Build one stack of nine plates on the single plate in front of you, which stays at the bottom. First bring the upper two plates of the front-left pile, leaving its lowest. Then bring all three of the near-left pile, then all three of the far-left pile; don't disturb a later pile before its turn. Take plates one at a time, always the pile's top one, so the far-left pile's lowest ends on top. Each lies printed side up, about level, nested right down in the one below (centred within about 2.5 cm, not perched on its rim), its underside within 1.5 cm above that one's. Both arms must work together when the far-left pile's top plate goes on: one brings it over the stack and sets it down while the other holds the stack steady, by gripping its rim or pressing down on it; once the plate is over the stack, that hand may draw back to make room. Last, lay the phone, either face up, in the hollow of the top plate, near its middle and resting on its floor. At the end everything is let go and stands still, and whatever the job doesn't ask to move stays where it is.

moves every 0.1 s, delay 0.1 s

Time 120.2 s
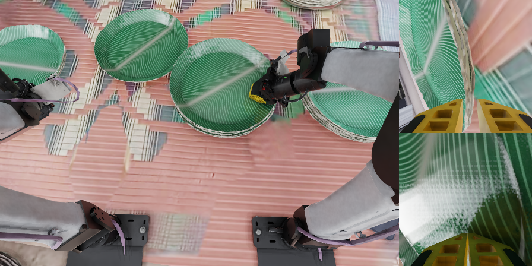C570 R536633330441578521573562472000 L376630331449562560538578451012

R507513492494502495500 L496505504
R507513492494502495500 L496504504
R507512493495502495500 L496504504
R507513493495502495500 L496504504
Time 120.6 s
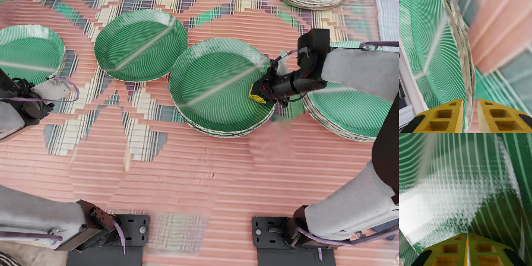C570 R536633330441578521573562472000 L375630331450562560538578450012

R507512493495502495500 L497504502
R507512492495502495500 L499503500
R507513492494502495500
R507513492494502495500
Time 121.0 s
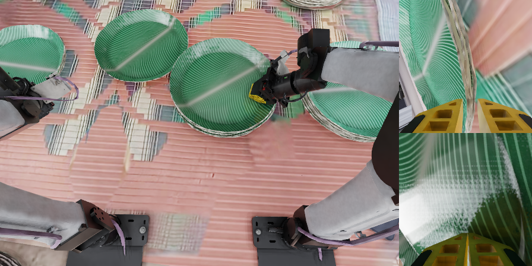C570 R536633330441578521573562472000 L375631332450563559538578450012

R507513492494502495500
R507512493495502495500
R507512493495502495500
R507512493495502495500
R506511493495502495500 L498501503
R505509493495502495500 L496501505
R504507494495502495500 L495501506
R502506494495502495500 L496502505
R503506495495502495500 L497502503
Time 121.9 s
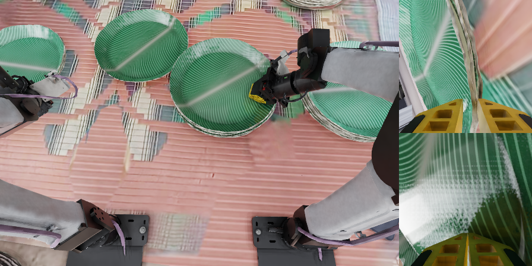C570 R536633330441578521573562472000 L373631334449562560538578451012

R503506495495502495500 L499503502
R504506495495502495500 L500503500
R504506495495502495500 L501503499
R504506495495502495500 L501504499
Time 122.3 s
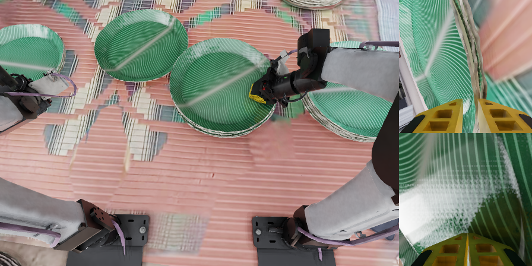C570 R536633330441578521573562472000 L373631335449562560538578451012

R504506495495502495500 L501503499
R504506495495502495500 L501503499
R505506495495502495500 L501503498
R505506495495502495500 L501503499
R504506495495502495500 L501503499
R504506495495502495500 L501503499
R504506495495502495500 L501503499
R505505495496502496500 L501503499
R504505495496501497500 L501503499
R503505495497501498500 L501503499
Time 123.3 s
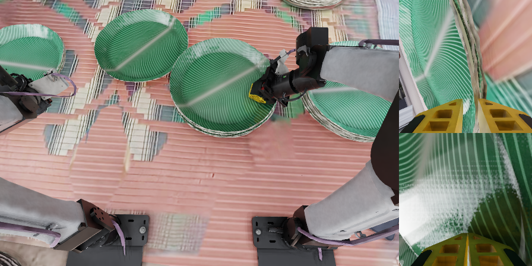C570 R536633330443580520575560471000 L373631335449562560538578451012

R503505495497501498500 L501503499
R502505495497501498500 L501503499
R502505495497501498500 L501502499
R502505495497501498500 L501502499499500499495
R503505495497501498500 L501502499499500499495
R503505495497501498500 L501501499499500499495
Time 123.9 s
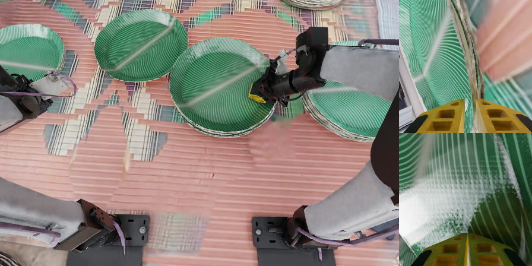C570 R536633330444580520575560471000 L373632334450563559538578450005

R502505495497501498500
R502505495497501498500
R502505495497501498500
R503505495497501498500
